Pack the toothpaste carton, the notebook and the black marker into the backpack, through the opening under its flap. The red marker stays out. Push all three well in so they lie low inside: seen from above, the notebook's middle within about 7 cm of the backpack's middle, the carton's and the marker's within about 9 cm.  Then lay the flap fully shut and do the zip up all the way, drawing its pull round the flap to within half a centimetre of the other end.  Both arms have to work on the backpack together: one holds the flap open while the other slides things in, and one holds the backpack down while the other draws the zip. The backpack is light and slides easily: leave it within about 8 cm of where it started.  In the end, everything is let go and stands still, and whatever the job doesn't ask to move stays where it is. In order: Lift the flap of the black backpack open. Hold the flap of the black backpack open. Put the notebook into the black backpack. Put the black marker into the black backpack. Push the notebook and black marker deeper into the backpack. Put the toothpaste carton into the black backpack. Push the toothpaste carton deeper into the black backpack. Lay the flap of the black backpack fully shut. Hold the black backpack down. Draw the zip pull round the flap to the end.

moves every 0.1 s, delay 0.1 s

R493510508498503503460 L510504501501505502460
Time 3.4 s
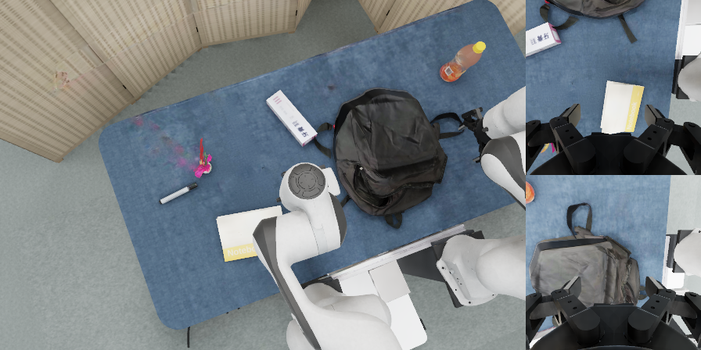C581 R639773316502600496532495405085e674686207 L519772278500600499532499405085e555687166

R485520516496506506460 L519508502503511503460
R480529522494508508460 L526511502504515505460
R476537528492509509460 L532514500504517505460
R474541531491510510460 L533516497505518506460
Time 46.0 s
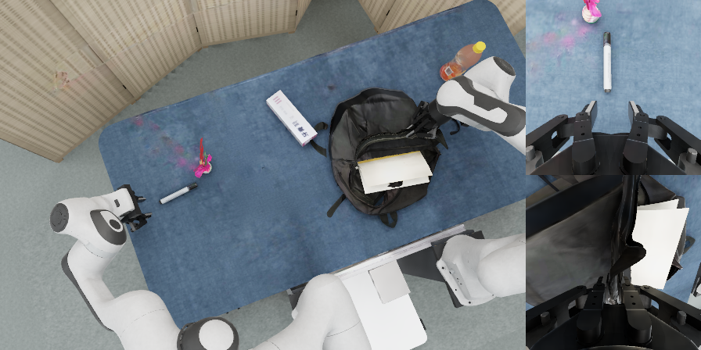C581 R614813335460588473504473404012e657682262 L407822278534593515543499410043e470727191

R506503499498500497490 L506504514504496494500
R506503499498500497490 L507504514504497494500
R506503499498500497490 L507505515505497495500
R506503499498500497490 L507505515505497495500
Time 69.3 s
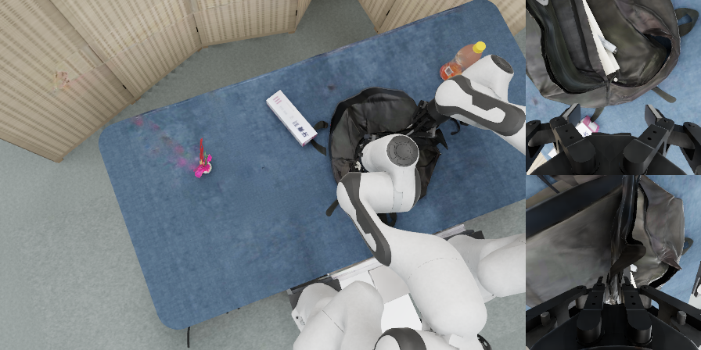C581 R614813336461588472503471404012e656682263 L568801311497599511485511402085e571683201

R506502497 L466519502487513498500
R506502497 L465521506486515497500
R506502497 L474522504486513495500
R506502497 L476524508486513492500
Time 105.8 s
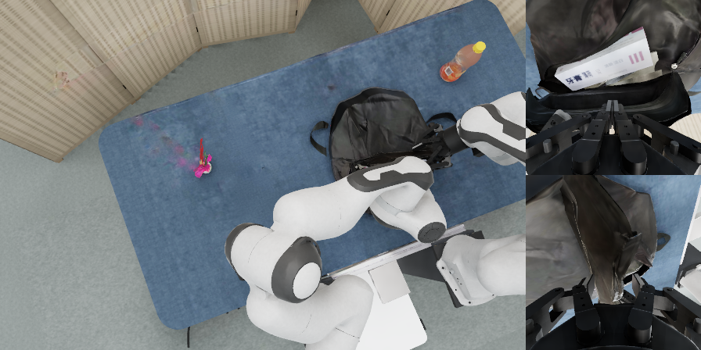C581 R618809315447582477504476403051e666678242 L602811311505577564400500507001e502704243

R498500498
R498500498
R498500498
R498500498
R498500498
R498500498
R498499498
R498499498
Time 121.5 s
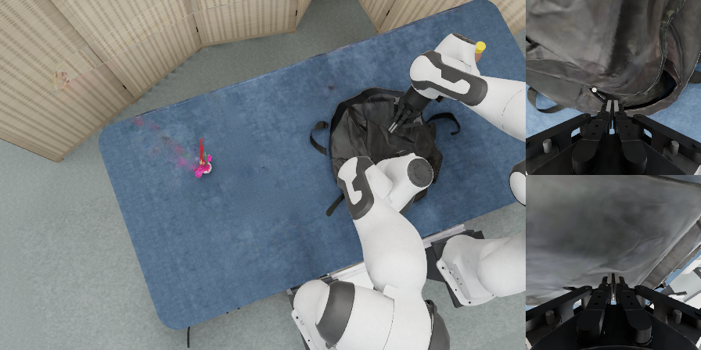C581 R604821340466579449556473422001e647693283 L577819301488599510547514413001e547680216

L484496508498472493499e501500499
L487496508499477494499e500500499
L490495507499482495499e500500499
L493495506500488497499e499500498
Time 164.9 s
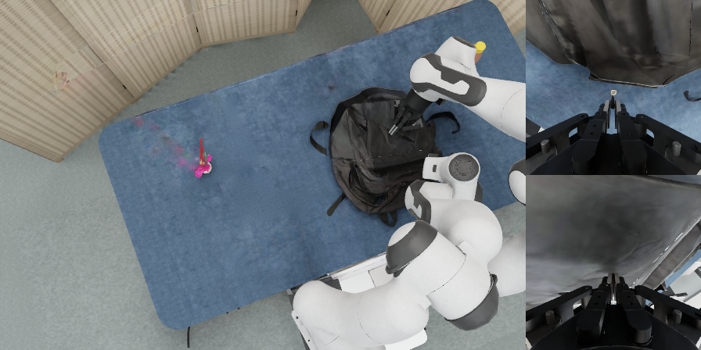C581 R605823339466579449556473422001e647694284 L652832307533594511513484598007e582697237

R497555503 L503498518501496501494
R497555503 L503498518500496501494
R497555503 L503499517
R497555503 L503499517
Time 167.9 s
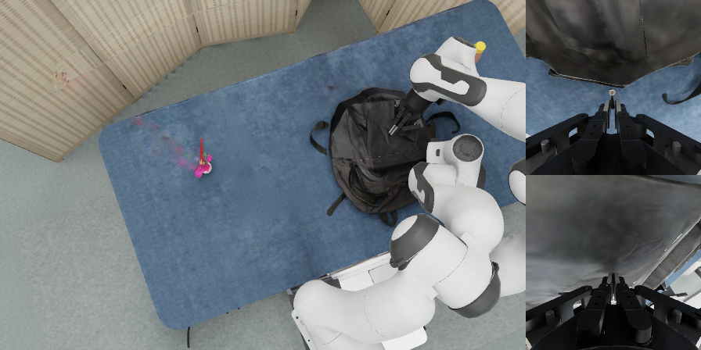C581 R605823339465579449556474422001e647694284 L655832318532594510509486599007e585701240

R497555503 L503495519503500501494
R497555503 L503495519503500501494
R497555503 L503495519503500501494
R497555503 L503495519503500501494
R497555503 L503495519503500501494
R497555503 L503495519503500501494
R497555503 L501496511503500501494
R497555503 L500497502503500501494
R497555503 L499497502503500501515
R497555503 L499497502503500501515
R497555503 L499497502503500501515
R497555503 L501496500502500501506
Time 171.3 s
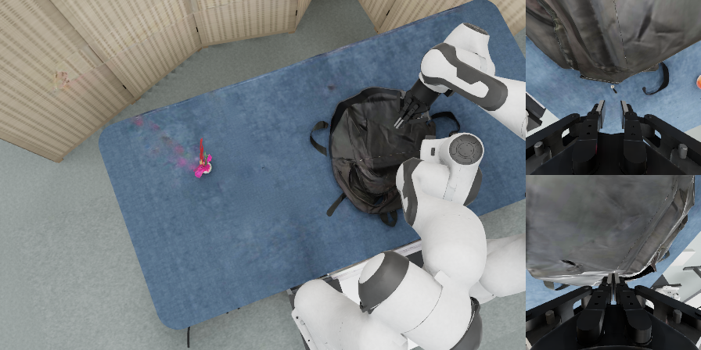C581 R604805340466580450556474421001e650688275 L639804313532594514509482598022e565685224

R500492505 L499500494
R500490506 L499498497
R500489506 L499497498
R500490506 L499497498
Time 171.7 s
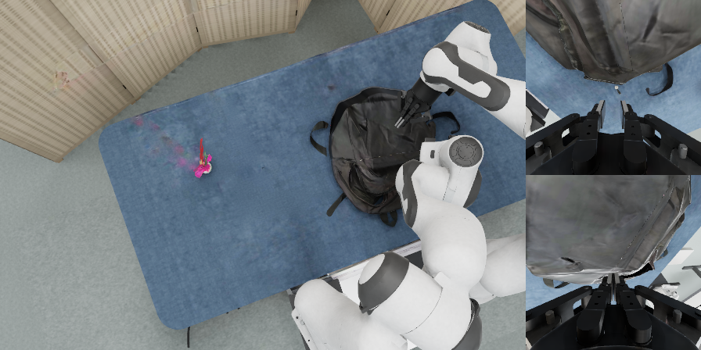C581 R604803339466579449556474421001e651687274 L639805313531594513509483598022e565684224

R500493506 L499497498
R500496506 L499497498
R500497505 L499497498
R500498505 L499497498
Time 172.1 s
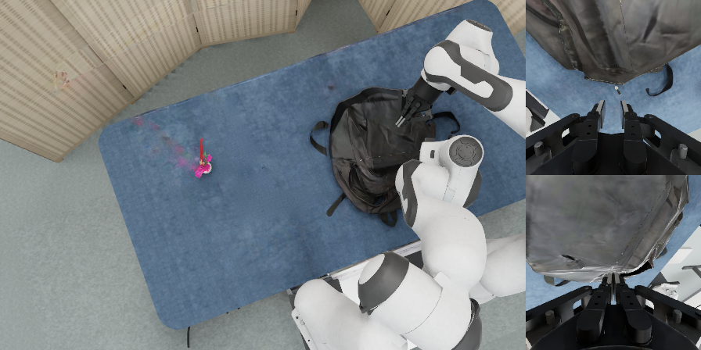C581 R604802340466579450556474421001e651687273 L638805312531594513509483598022e565684224

R500498505 L500497498
R500498505 L500497498
R500498505
R500499506
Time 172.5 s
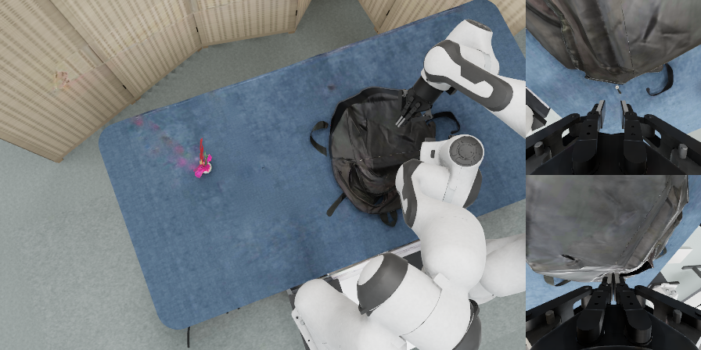C581 R604802340466579449556474421001e651687273 L638804312531594513509484598022e565684223

R500500505
R499502504
R499503502
R498503502
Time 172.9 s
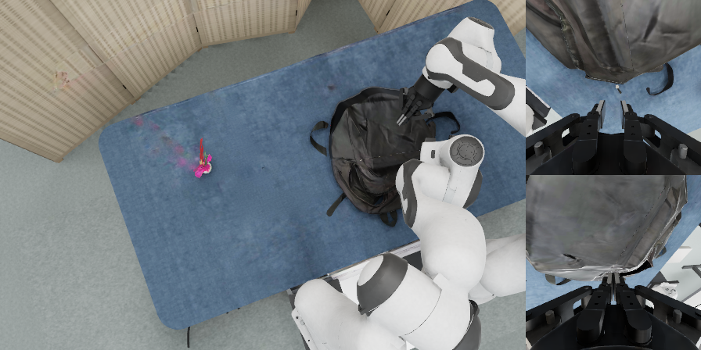C581 R604801340466579449556474421001e651687274 L638804312531594513509484598022e565684223

R498503502
R498504502
R498504502
R498504502
R498504502
R498504502
R499504502
R499504502
R499503502
R499502502
R499501502
hold
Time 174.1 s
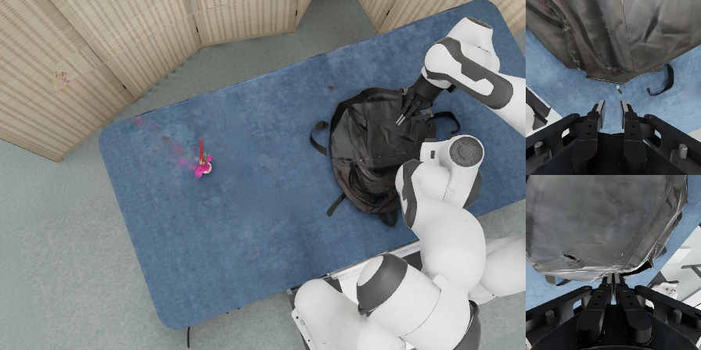C581 R604801341466579449556474422001e651687274 L638804312531594513509484598022e565684223

hold
hold
hold
hold
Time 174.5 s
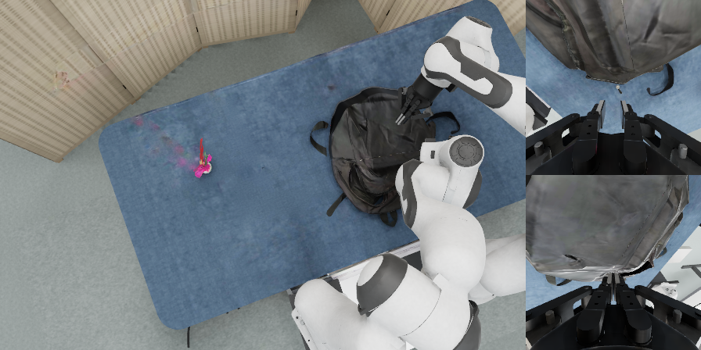C581 R604802341466579449556473422001e651688275 L638804312531594513509484598022e565684223

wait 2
R500500499500500500540 L500501501500500500540
R500500499500500500540 L500501501500500500540
R500500499500500500540 L500501501500500500540
R501500499500500500540 L500501501500500500540
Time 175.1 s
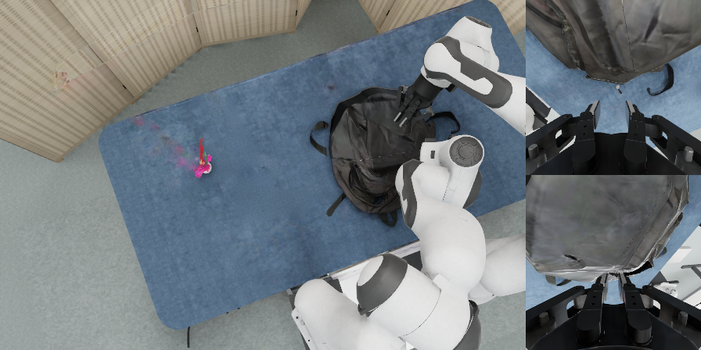C581 R604802341466579449556473422028e651688275 L638804312531594513509484598046e565684223

R501500499500500500540 L500501501500500500539
R501500499500500500540 L500501501500500500528
R500500499500500501533 L500501501500500500516
R500500499500500501520 L500501501500500500505
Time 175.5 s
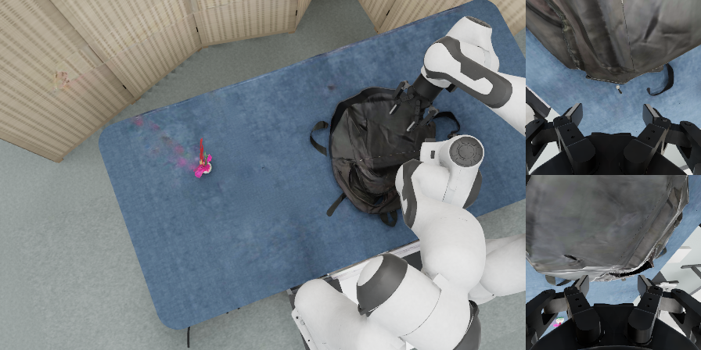C581 R604802341466579449556473422077e651688275 L638804312531594513509484598085e565684223

R500500499500500501508
hold
hold
hold
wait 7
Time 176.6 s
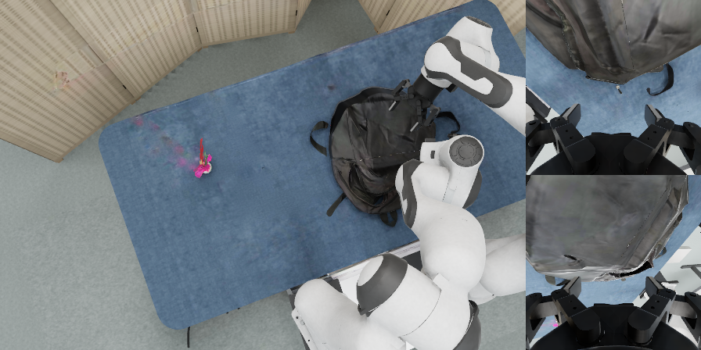C581 R604802341466579449556473422085e651688275 L638804312531594513509484598085e565684223

hold
hold
hold
hold
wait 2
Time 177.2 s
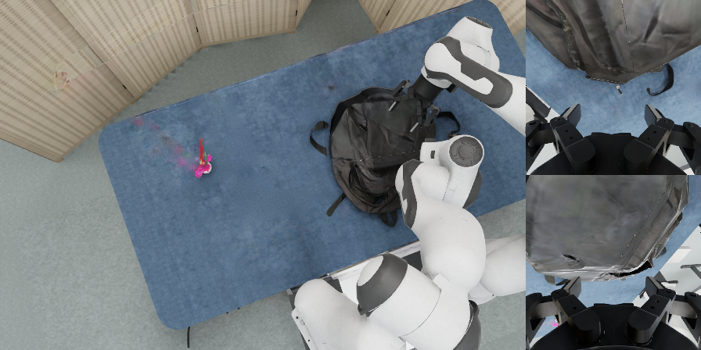C581 R604802341466578448557474422085e651688275 L638804312531594513509484598085e565684223

hold
hold
hold
hold
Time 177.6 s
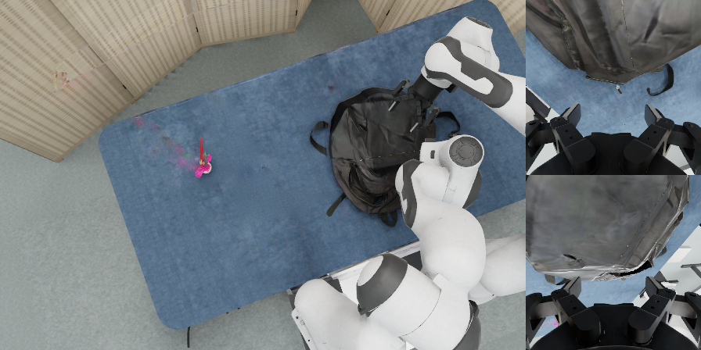C581 R604802341465578448556474422085e651688275 L638804312531594513509484598085e565684223

hold
hold
hold
hold
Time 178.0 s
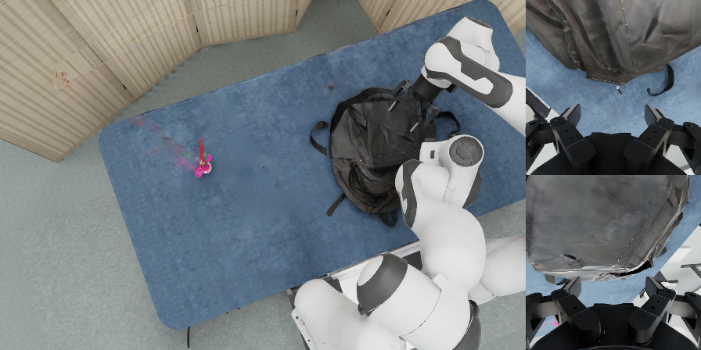C581 R604802341465578448556474422085e651688275 L638804312531594513509484598085e565684223

done
